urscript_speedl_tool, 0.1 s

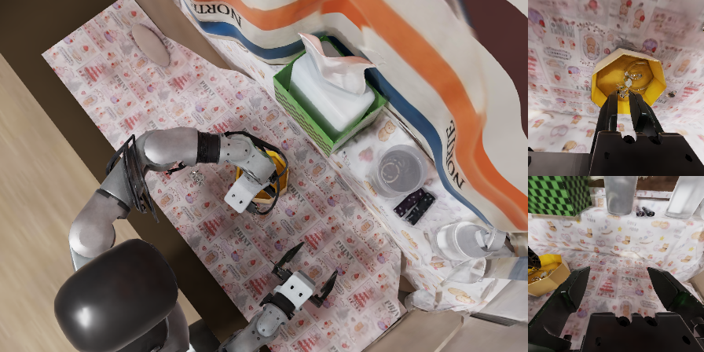R 110 950 3, 63 28 73, 76 0 -65, 82. L -4 1007 185, 2 100 5, -76 -2 65, 16. Camera 1072, 0 98 19, 100 0 0

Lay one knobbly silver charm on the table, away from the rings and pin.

speedl(in_tool([0.000, 0.000, 0.000, 0.00, 0.00, 0.00]), a=5) # right
rq_move(0) # right
speedl(in_tool([-0.002, 0.000, 0.016, 0.04, -0.01, 0.08]), a=5) # left
rq_move(219) # left
